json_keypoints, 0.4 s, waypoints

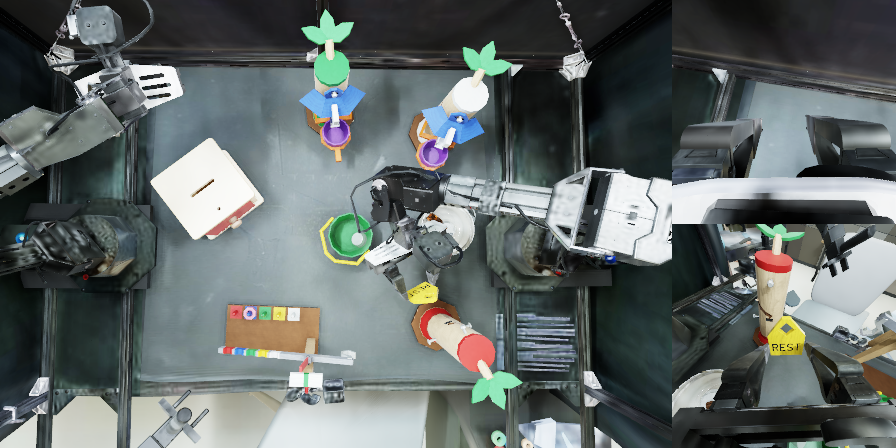R -77 -180 163, -86 -34 -39, -43 88 18, 53. L 296 306 204, 63 12 -77, 18 -98 -1, 34. Camera 2 -3 852, 6 -3 -100, 0 -100 3
{"right": {"points": [25.4, -140.0, 210.0, -61.7, -212.4, 156.1, -92.9, -148.1, 169.2]}, "left": {"points": [221.1, 291.5, 296.4, 301.2, 279.3, 203.9, 291.7, 332.3, 204.4]}}

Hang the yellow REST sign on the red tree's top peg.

{"right": {"points": [4.0, -191.1, 198.7, -95.8, -262.1, 180.3, -117.5, -205.4, 179.6]}, "left": {"points": [221.1, 291.3, 296.3, 301.2, 279.2, 203.7, 291.6, 332.4, 204.2]}}
